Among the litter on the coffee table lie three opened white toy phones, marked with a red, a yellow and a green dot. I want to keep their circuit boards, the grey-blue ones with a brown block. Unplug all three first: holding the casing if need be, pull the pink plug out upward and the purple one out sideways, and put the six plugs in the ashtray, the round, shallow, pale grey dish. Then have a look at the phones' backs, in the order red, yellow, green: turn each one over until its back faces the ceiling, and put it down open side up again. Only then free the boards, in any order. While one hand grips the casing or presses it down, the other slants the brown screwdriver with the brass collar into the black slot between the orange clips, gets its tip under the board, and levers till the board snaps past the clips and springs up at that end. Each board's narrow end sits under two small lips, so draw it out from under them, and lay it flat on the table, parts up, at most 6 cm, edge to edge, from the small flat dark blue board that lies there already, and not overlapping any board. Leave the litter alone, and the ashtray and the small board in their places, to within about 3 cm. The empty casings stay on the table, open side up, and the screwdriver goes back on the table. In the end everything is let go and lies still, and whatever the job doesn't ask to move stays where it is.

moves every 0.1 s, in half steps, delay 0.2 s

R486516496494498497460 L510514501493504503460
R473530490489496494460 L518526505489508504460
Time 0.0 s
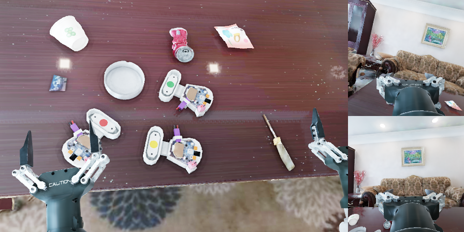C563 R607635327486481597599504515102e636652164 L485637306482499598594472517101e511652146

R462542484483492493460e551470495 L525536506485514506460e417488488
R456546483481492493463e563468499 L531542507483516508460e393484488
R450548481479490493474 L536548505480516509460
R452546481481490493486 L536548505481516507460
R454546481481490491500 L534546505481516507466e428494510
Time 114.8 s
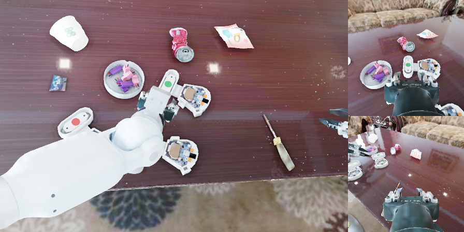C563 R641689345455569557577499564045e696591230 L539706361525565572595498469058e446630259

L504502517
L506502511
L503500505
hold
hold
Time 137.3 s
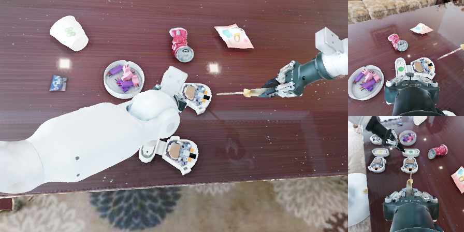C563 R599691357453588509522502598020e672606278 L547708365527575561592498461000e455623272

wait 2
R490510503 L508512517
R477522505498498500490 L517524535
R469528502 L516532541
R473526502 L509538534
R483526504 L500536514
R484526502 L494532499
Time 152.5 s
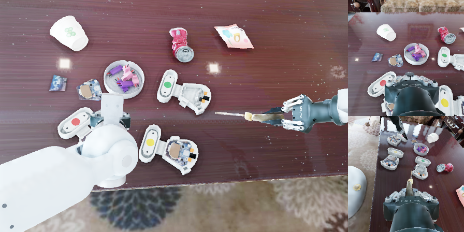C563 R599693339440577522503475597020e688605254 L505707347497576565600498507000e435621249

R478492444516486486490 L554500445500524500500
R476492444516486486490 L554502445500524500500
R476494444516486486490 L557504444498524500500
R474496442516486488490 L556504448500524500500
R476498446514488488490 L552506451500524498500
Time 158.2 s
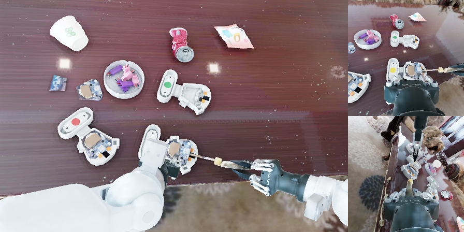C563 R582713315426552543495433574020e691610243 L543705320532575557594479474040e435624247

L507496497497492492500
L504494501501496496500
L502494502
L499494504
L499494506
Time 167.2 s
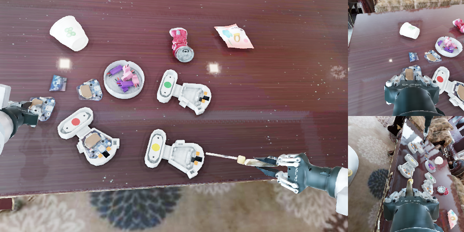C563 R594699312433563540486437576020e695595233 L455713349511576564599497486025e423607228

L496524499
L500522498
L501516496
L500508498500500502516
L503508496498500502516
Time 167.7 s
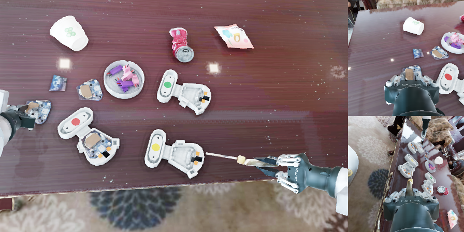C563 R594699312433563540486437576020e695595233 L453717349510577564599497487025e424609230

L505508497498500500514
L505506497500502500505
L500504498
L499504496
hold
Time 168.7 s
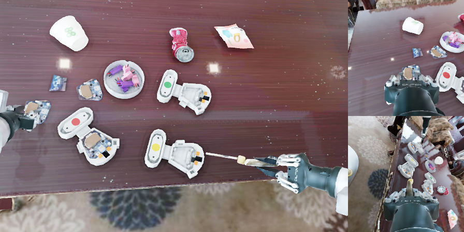C563 R594699312433563540486436576020e695595233 L453714347510577563599498486040e423607229

L502486502
L500494502
L498494502
L497494504
L499494504
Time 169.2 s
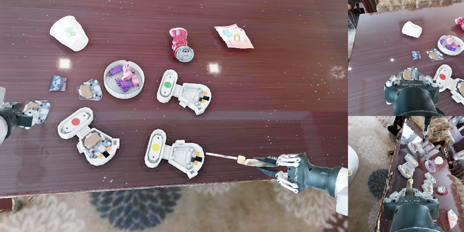C563 R594699312433563540486436576020e695595233 L453710346510577563599498486040e422605226

L499496504
hold
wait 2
R479498495492510503490 L507498497500504500460
R459498490483518504490 L513498492500508500460
R434490480479520505490 L521498483500512500471
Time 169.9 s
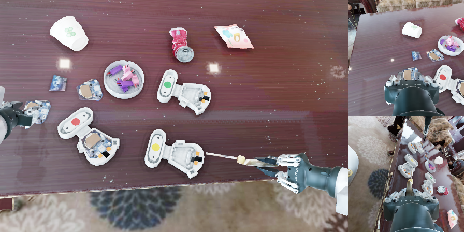C563 R594699313435564541489438578020e695596235 L454709347511577563599498485029e422605226

R428488479477524507490 L526500477500514500491
R422486479475524506490 L530500476500516498500
R424486479475524506490 L532498476500518498500
R426482481477524507490 L528496476500518500500
R428486479477524507490 L528496476500518500500
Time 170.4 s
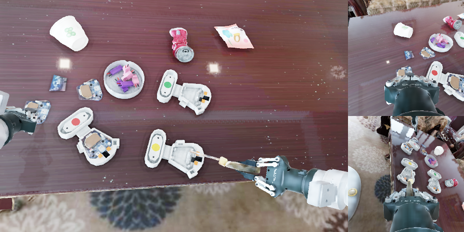C563 R577697308442570540511457590020e692604242 L460708342519576562596498473000e422604223

R426486481477524507490 L530498476500518498500
R426486479475524506490 L530498474500518498500
R426486479475524506490 L528498474500518500500
R430486484477524505490 L528498476500518500500
R435490486480522501490 L530500476500518500500
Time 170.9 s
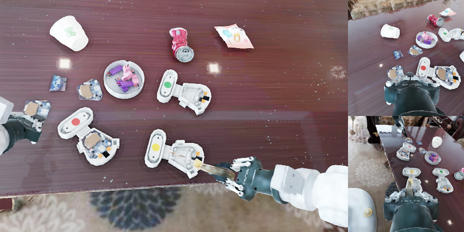C563 R558694302447576536536482591020e683616256 L466707336529576559591498458000e421602221

R434492484477522503490 L530500476500518500500
R433494486477524505490 L531502478500518498500
R433496488477526505490 L531502478500518498500
R431498486475526504490e428516564 L531506480500518500500
R435498488477524505490e430496563 L531506482500516500500
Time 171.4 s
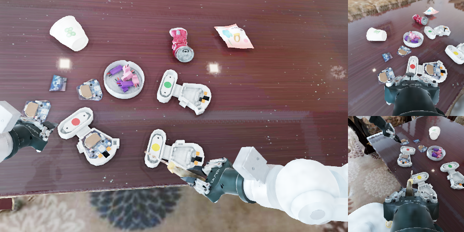C563 R541691298452582531556502582020e669617277 L473706330539575554583498444000e421602220

R462498500488514502490 L524504487498510500500
R470504498490512503490 L520504491498508500500
R470504498488514502490e463488533 L517504492500508500500
R465502493488512502490e461482535 L515506492500508498500
R475500502492510501490 L513506492500506498500
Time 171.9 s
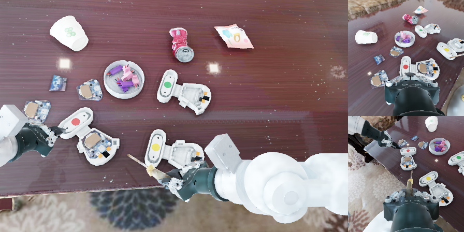C563 R529691295453585525568516572020e657620286 L477706328543575551578498437000e421602221

R484504500494506499490 L507508493
R486502500496506499490 L507508493498504500500
R486502498496506501490e482486515 L509508493
R484502498496506501490e484484516 L509506495
R488504500496506499490 L507506495500504502500
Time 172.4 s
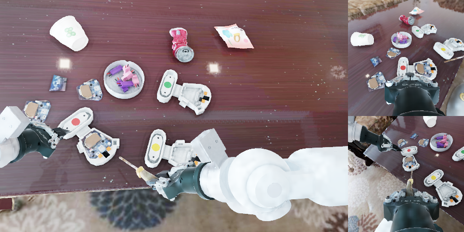C563 R524691294454586523573521565020e650618291 L479706327545574549575498434000e421602221

R486504498494506501490 L509506493
R490502501 L509506495
R496502501 L507504495
L503504496
L503504496
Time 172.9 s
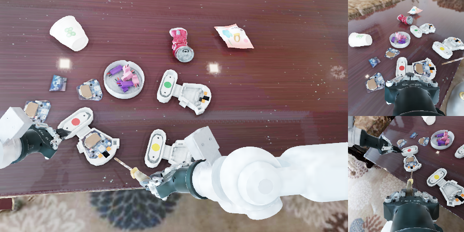C563 R520691294455586522575524561020e647617293 L480707327545575549574499433000e421602222

L503504496
L503504496
L502504498
hold
hold
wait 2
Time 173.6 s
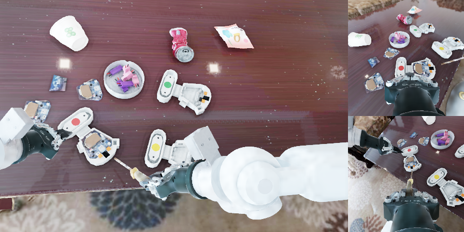C563 R520691294455586522575524561020e646618294 L481707326546575548574499433000e422603223

R490506511498498498490 L509510507
R479512521496498497490 L518518517
R476516527496498497490 L529524524
R478518525 L530528529
R483520520e480488513 L521528519
R488522514e484486512 L509528507
R492522515 L496526499
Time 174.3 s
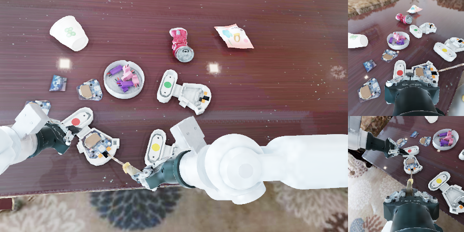C563 R516695298455588519575525562020e642618296 L487712332546575548574499432000e423606229

R490520513 L495522495498500498500
R495522505509500509490 L494512497
R503526496516498516490 L496506497
R512528484515498518490 L499506494
R511524479515498518490 L501506494
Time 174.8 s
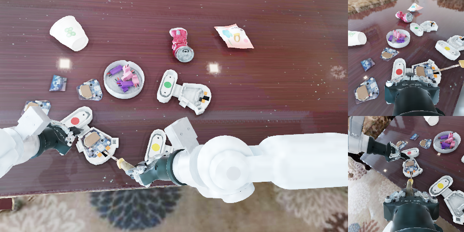C563 R513701302450583525573525563020e641620295 L487716332546574549574498432000e424608231

R509522481514500516490 L501506494
R509520483512500514490 L501506494
R507520483512498514490 L501506496
R506522485512498514490 L501506496
R506522487510500514490 L501506494
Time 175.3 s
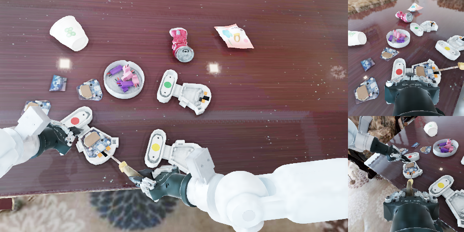C563 R515705301439570536569526567020e650626288 L487716332546574548574498432000e424608231

R504522488510500514490 L499506494
R501522492508498511490 L499506494
R499520496507500509490 L499506494
R502514502 L499490492
R502508498 L497474490
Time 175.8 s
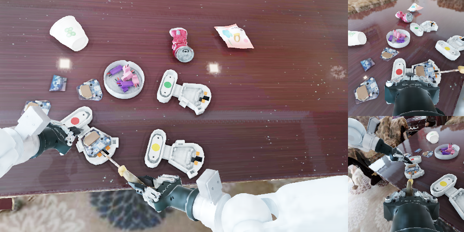C563 R515709300431558543566527570020e653630284 L487716332547574548574498432000e424607231

R502506498 L498458486493500495500
R503506496 L502450488491500491500
R503504496 L501458496493500491500
R503504496 L501468492491500491540
R503504496 L501474492491500491540
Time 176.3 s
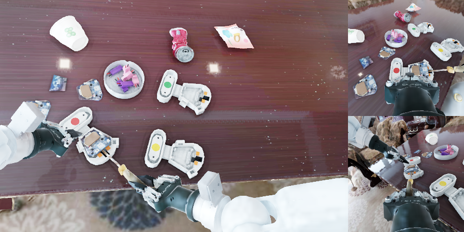C563 R515710300430557543566527570020e653631283 L487710328549576543573490433000e423605228

R503504496 L498476498493498493533
R502502498 L498480498495498495514
R500502498 L498480500497500495500
L500486498495500493500
L500490498495498493500
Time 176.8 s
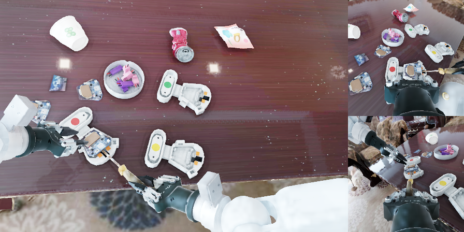C563 R515710300431558543566527570020e653631283 L487706324554576536572480434040e422603227

L500494498495498495500
L502494502
L501494506
L501492508
L501492508
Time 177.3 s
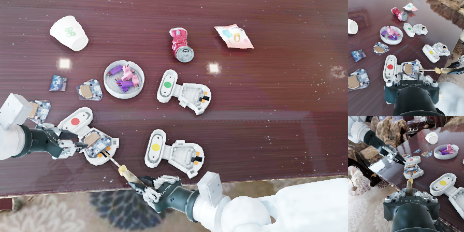C563 R515710299431558543566527570020e653631283 L487706322557576532572473435040e422603227

L501492508
L501492506
L501492506
L501494504
L502496502
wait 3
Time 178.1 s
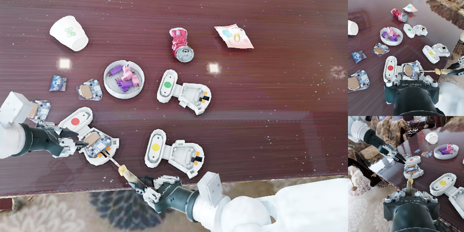C563 R515710299431558543566527570020e653631283 L488705323557575532571474435040e422604228

L507510509
L516520516
L522528515
L519530511
L511528506500500500500
L508524499
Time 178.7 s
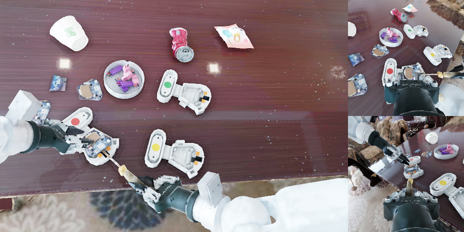C563 R515710299431558543566527570020e653631283 L491709327557575533571474435040e424605231

L503518496
L503512496
L500508498500498500460
L499508496500500500460
L499506494498500500471
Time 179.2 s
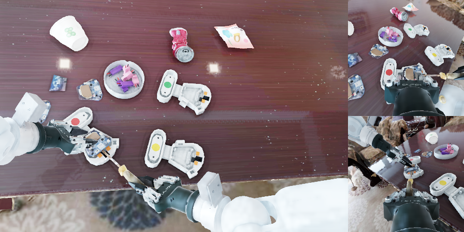C563 R515710299431558543566527570020e653631283 L493711327557574534572474435029e424607233

L497506493498500500476
L499506496498500502476
L499506496498500502476
L503504490
L508500485
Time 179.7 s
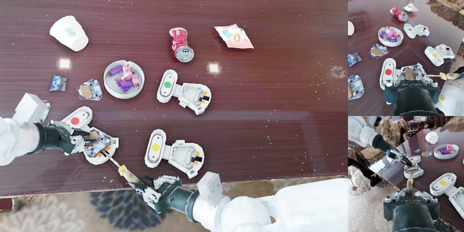C563 R515710299431558543566527570020e653631283 L493711327558574534572474435025e424607233

L513496482
L517494480
R511490492500500498490 L514476486
R523482479499500496490 L514458490
R531470468495498495490 L508448499
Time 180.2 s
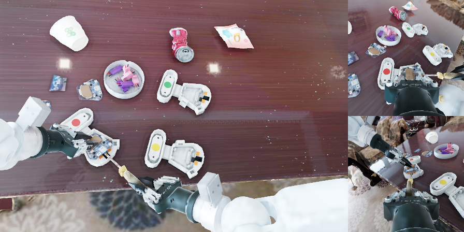C563 R516710299431559543566527570020e654630283 L495710323557576533572474436025e424606231

R533462464493498495490 L507448505
R522456475493500495490 L503466505
R508458485495500495490 L503482505
R501460496498498498490 L504494503
R502468500498498498490 L503494505
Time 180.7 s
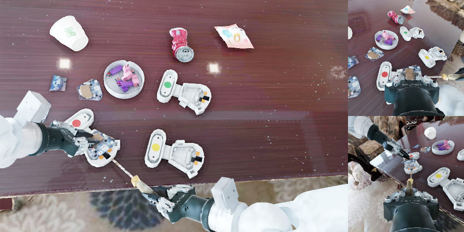C563 R523703291435565539568527568020e660625281 L496702323557575533572474436025e422603228

R502476502e507498495 L503494505
R497476504500500500490e505502495 L502494502
R498480500498502500490 L502496502
R498480500498500500490
R498480502498500498490
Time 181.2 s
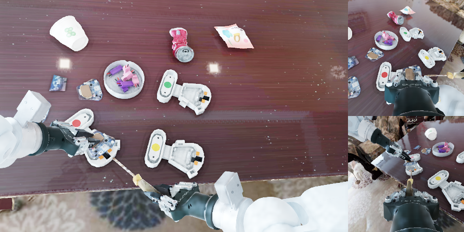C563 R524698291436568537568527568020e661623282 L496702323557575533572474435025e422603228

R497480506
R495484503
R498492502
R498494502
R498496502
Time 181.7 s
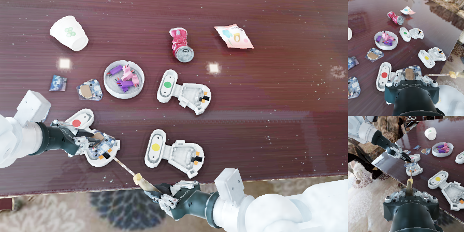C563 R523696291437569536569527568020e661622282 L496702323557575533572474435025e422603228

R500496502
R500496502
R498496502
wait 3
R521504509502502500490 L488502510502498500490
R540508516504504501490 L479504519
R562516521506506499490 L466508527502494502490
R566516520506506499490 L461510535503494505490
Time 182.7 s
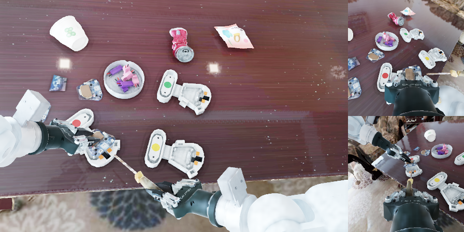C563 R527696293437568539569526567020e664621280 L494702325557575534572474436025e422603228

R570518518506508499490 L458510536503492507490
R570516520506508499490e550488447 L458508536501492504490
R570518518504506499490e549486444 L460506537501494504490
R570516520504506499490 L458506538503494505490
R571514525506508499490 L458506538503494505490
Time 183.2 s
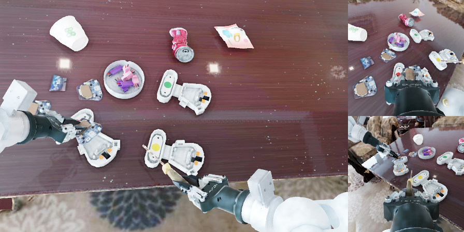C563 R542698299439565546572521566020e675617270 L486703332553576539576478439025e423604230

R573516525507508497490 L458508536501494504490
R573518523507508497490 L458506536501492504490
R573516525506508499490 L458504536503492505490
R573518523506508499490 L456504536503494505490
R575516525507508497490e525484451 L456504538503494505490
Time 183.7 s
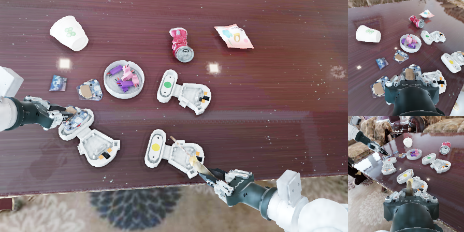C563 R560701306443562554576517562020e685610258 L476705342548576544581482444025e425605235

R575518523507508497490e523486453 L456504538503492505490
R575516527506510499490 L458506536501492504490
R575518525506508499490 L458506536501494504490
R575516525507508497490 L458506536503494505490
R577518523507508497490 L456506538503492507490
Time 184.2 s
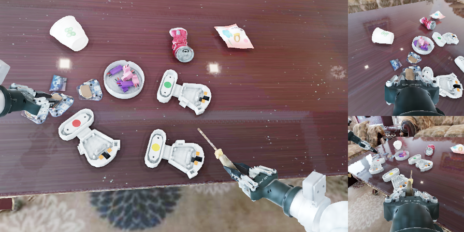C563 R575703312446558561580513559020e690605248 L467706351543577548584486447025e426606238

R573518523506508499490 L458508536501492506490
R577520523506508499490 L458508536501494504490
R575520523507508497490 L456508536503494505490
R577522525507508497490 L454510536503492505490
R573522523507508497490 L457514532501492504490
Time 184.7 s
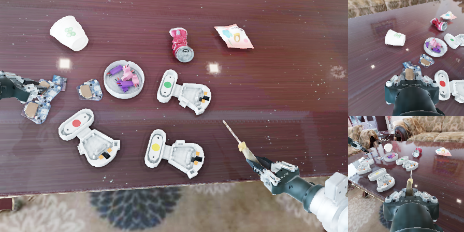C563 R592706318450554568583508554020e693601242 L457707360537577552587490452025e429608244

R577524523507508497490 L459518532501492504490
R576524521506506499490 L459518532501494504490
R577528523507508497490 L459524530501494504490
R577532523507510497490e501512492 L457528528501492504490
R568540520506508499490e498522498 L465536521501492504490
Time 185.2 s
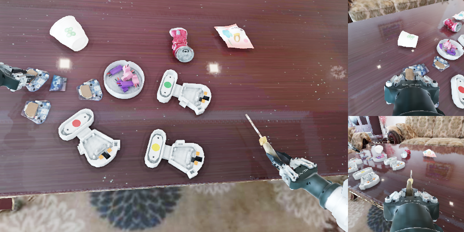C563 R611711326455549575587504549020e693601240 L447710370531577556590495457025e433612251

R564546517506508499490 L473536518501494504490
R545542511505506497490 L483532508
R526536504 L490524503500496502490
R510524499 L494516499
R508514499 L500510498
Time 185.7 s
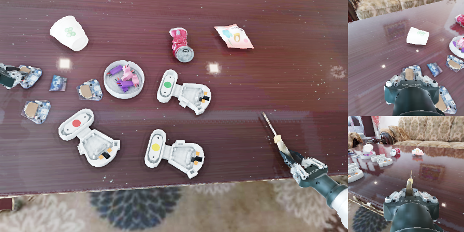C563 R622719330460545579589501545020e692605241 L442717374527577558592497461025e438616256

R506506499500502500523 L500506498500500502516
R505504497500502500523 L498506498500500502516
R505504497500502500520 L500506498500500500514
R505504497500500500507 L498506498500500500505
R503506496 L498504498
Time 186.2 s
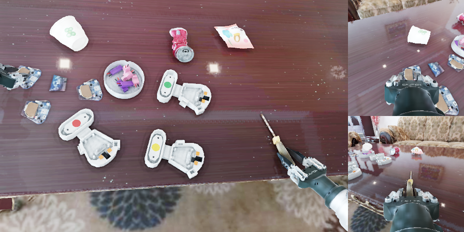C563 R623720330460545580590500544038e692606242 L442718374526577559592498461037e438617256

R502504498
hold
hold
R503486494 L501486496
R506472489 L499472494
R508458485 L493452493
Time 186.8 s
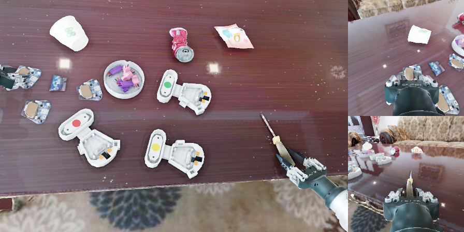C563 R623720329460545580590500545042e692605241 L442718374527577558592498461040e437616255

R506448485 L493444493
R505446482 L495442491
R502446484 L497446492
R500456488 L497456493
R501464492 L497466495
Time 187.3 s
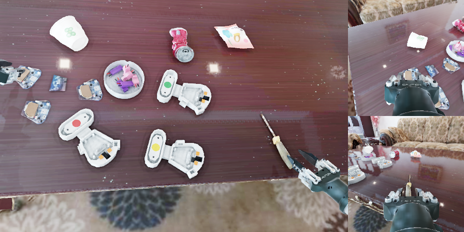C563 R626710325461546580590500544042e695597235 L441707372527577558592498461040e433611251

R499482496 L496482497
R498492500 L496492499
R496496501 L496498499
R496496501 L496498499
R498498502 L494498499
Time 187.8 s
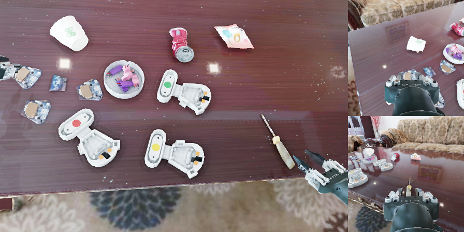C563 R627705324460545580590500544042e696592231 L441701371527577559592498461040e430607248

R498498502 L494498499
L496498499
hold
hold
hold
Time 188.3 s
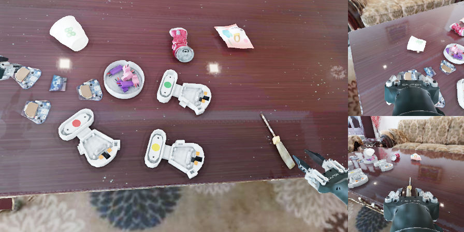C563 R627705324460545580590500544042e696592231 L441701371527576559592498461040e430607248

hold
hold
hold
hold
hold
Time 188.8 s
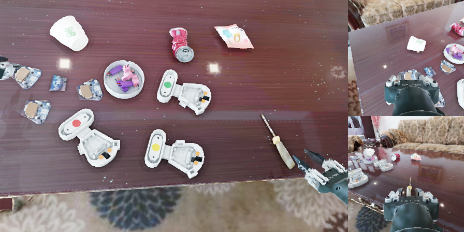C563 R626705324460545580590500544042e696592231 L440701371526577559592498461040e430607248

hold
hold
hold
hold
hold
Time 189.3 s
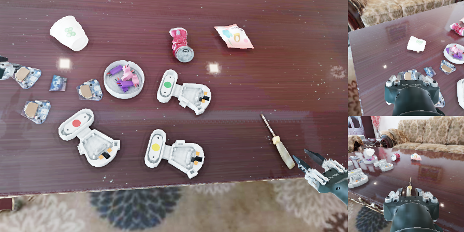C563 R626705324460545580590500544042e696592231 L440701371526577559592498461040e430607248

done
